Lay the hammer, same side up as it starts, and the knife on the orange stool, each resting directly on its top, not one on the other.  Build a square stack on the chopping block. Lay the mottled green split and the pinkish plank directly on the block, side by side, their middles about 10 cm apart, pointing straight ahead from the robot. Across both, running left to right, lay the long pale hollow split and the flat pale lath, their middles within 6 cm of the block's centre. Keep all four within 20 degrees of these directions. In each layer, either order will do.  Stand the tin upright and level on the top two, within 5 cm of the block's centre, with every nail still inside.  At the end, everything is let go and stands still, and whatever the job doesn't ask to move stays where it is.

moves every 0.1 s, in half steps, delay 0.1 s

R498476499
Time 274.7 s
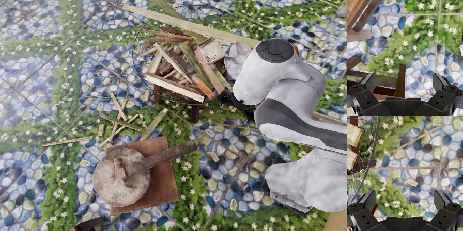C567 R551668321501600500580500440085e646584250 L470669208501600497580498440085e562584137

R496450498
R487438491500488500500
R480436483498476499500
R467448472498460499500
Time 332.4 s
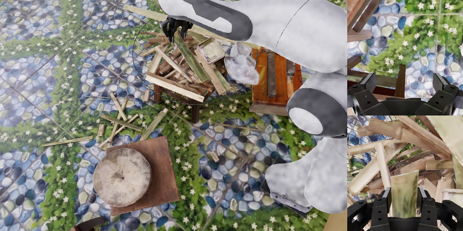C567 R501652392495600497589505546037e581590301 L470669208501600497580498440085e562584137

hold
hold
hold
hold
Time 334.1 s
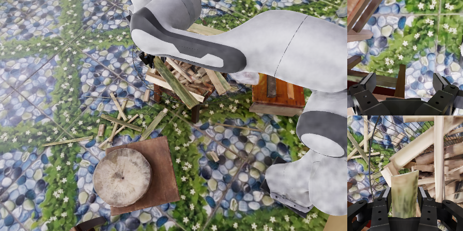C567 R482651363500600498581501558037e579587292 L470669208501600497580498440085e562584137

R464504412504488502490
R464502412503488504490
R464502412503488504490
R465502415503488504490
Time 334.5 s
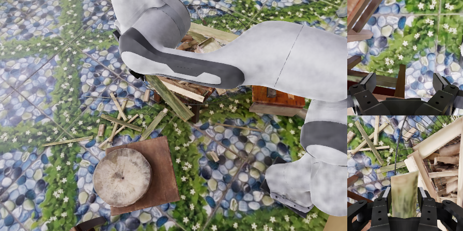C567 R476652350501600499578500563037e578587289 L470669208501600497580498440085e562584137

R465502415503488504490
R465502415503488504490
R462504416504488502490
R461506417504488502490
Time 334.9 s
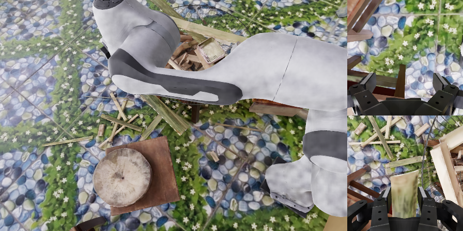C567 R469652337502600500573499568037e577587286 L470669208501600497580498440085e562584137

R459508418502488501490
R455510421502488501490
R452514422502490501490
R449518425502490501490
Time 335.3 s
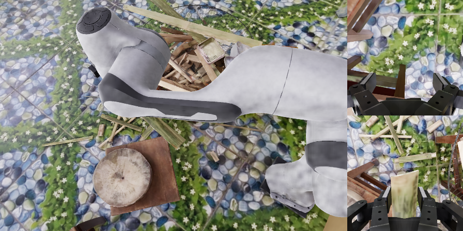C567 R465652326502600500570498572037e576587284 L470669208501600497580498440085e562584137

R446520425504490502490
R443524426504492502490
R443526426504492502490
R441528427501492503490
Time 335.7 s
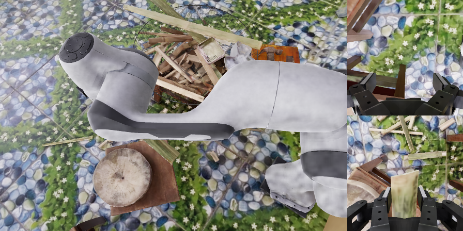C567 R458655312503600501566497575037e572589281 L470669208501600497580498440085e562584137

R441530427501492503490
R440532429501490503490
R441532430503490504490
R451522450503494504490
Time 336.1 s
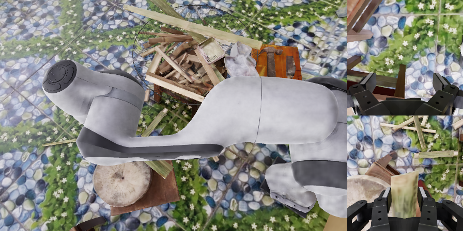C567 R451660300504600502562496578037e567592279 L470669208501600497580498440085e562584137

R457528460502496505490
R464532470500496504490
R466534474500496504490
R472528479
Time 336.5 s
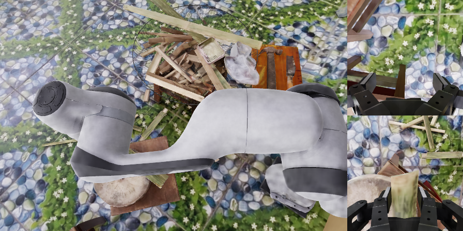C567 R447664294504600503560495580037e564595277 L470669208501600497580498440085e562584137

R476528486
R480526490
R483524494
R487524495
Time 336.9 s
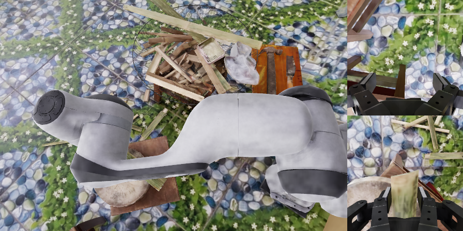C567 R446668292505600503559495580037e562596277 L470669208501600497580498440085e562584137

R488524496
R489524495
R492526494
R494522495
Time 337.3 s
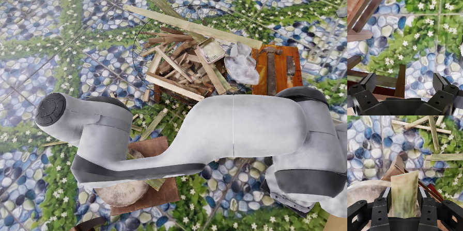C567 R444671292504600503559495580037e561597277 L470669208501600497580498440085e562584137

R496516494
R496510494
R496508494500498504517
R496506494500498504517
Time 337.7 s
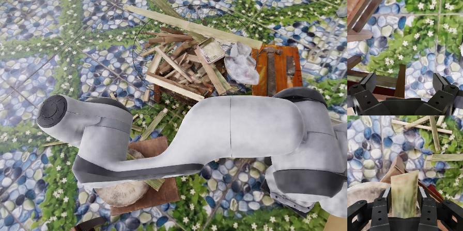C567 R444672292505600503559495580037e561598277 L470669208501600497580498440085e562584137

R496506494500500504517
R498506495500500504511
R504504497
R506500501
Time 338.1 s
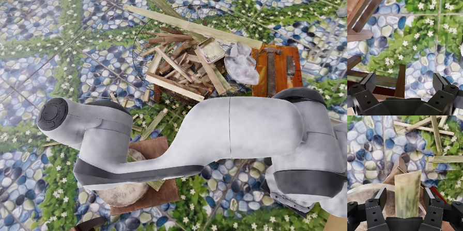C567 R443673291503600503559496580054e561598277 L470669208501600497580498440085e562584137

R508496502
R508492502
R506492501
R503496499
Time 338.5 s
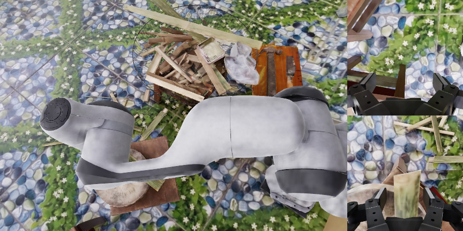C567 R444673291502600503559496580054e561597277 L470669208501600497580498440085e562584137

hold
hold
R498504499
hold
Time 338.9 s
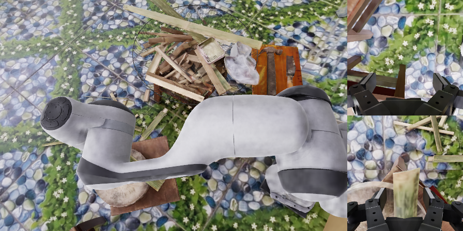C567 R444673291502600503559496580054e562596277 L470669208501600497580498440085e562584137

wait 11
R499474502
R501448503
R520426514498504499500
R543412526498508495500
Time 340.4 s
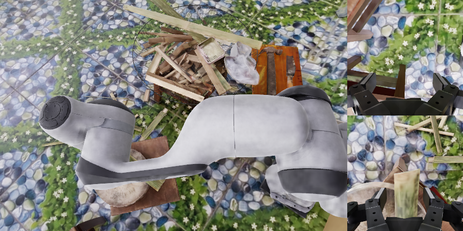C567 R443671291501600503559497580054e563596277 L470669208501600497580498440085e562584137

R567412541498512495500
R580416550496514494500
R590432552496516494500
R601448549496516494500
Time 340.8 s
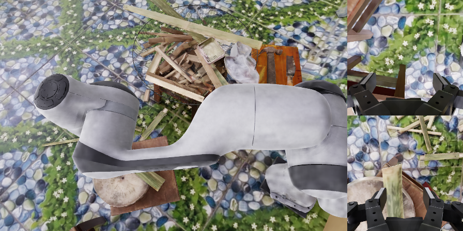C567 R448660296502600504563496578054e566593278 L470669208501600497580498440085e562584137

R585470532496512494500
R589480527495512493500
R593486529495512493500
R601490536495514493500
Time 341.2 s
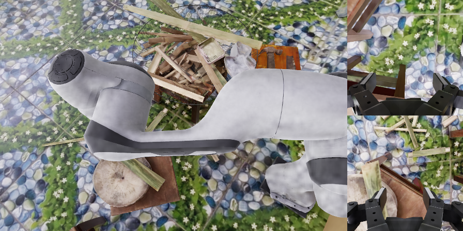C567 R458653305503600504569495572054e574588279 L470669208501600497580498440085e562584137

R607490541495514493500
R611492543494516495500
R612494541494516495500
R610496540493514496485
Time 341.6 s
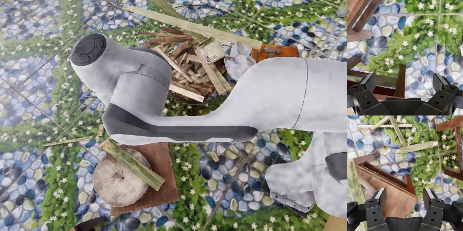C567 R469652313506600503574493567054e581584280 L470669208501600497580498440085e562584137

R608496539493514496485
R606498538493514496489
R604498537495514497500
R602498538495514497500
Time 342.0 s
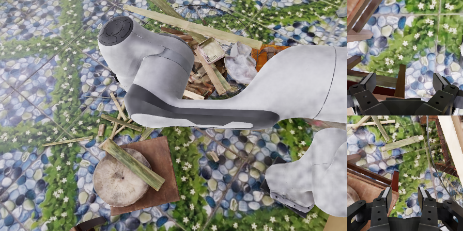C567 R482652322509600502579492561040e590580280 L470669208501600497580498440085e562584137

R602498538495512497500
R601496540495512497500
R603496541496512498500
R603496541496512498500
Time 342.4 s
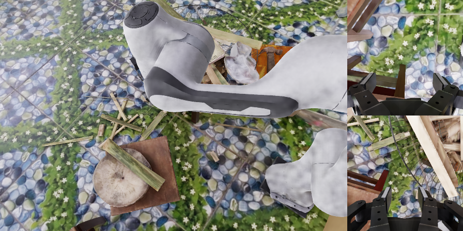C567 R494651329510599500583491555040e597578280 L470669208501600497580498440085e562584137

R604498542496510498500
R603498541496510498500
R603498541495510497500
R601498540495508497500
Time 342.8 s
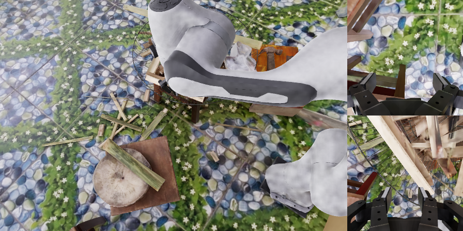C567 R506651338511599499587491548040e603577280 L470669208501600497580498440085e562584137

R601496540495508497500
R601496540495508497500
R600496537495508497500
R575496520495504497500
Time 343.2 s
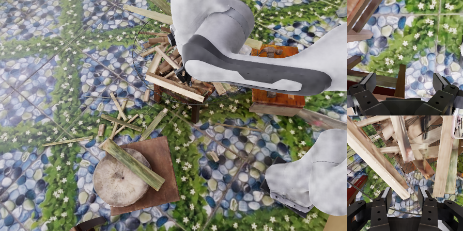C567 R518651346512599498591490541040e609576279 L470669208501600497580498440085e562584137

R571498516495504497500
R563498512495502497500
R562498511495502497500
R555498508
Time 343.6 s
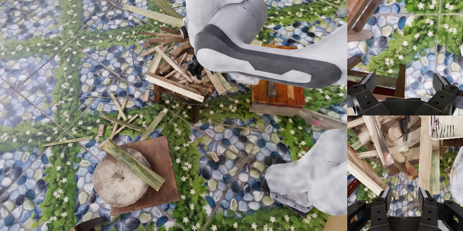C567 R526651352513599497592489537040e612576279 L470669208501600497580498440085e562584137

R549496505495500497500
R544496502
R542496501494500499500
R538498499
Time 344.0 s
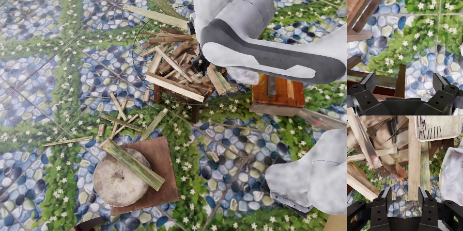C567 R531651355514599496593488534040e613576279 L470669208501600497580498440085e562584137

R538498499
R538498497496498500500
R538496497
R534496495
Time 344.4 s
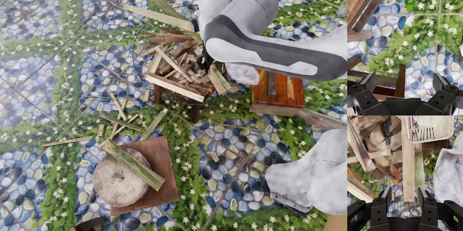C567 R534651356514599496594488533040e614576279 L470669208501600497580498440085e562584137

R529496492
R523498489496496500500
R522498489494496499500
R520498488494496499500
